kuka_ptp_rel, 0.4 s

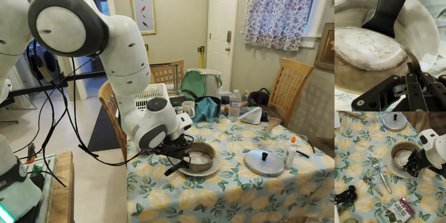R joints -20 49 19 -126 -24 195 -25, 604 84 56, 40 28 -87, -64 77 -5, 5. Camera 293 -526 591, 34 83 -44, 91 -40 -6

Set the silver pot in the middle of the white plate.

PTP_REL {A1 -0.33, A2 0.03, A3 0.29, A4 0.18, A5 -0.29, A6 -0.60, A7 0.45}
GRIP(0.0)
